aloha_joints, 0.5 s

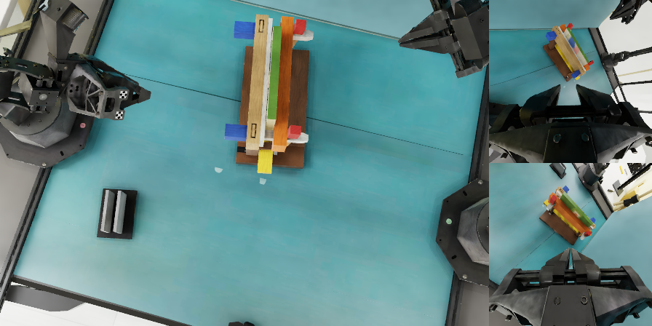R joints -59 -12 19 44 74 -124, 214 -174 284, -17 68 -72, 61 64 47, 0. L joints -24 -45 43 44 66 -106, 30 214 283, 41 -64 -65, -42 -76 49, 35. Camera -206 -21 979, 23 6 -97, 26 -97 0
[-0.412, -0.786, 0.758, 0.769, 1.148, -1.843, 0.54, -1.023, -0.217, 0.325, 0.774, 1.296, -2.162, 0.00]

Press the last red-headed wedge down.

[-0.412, -0.786, 0.758, 0.769, 1.148, -1.843, 0.56, -1.015, -0.211, 0.330, 0.790, 1.295, -2.156, 0.00]
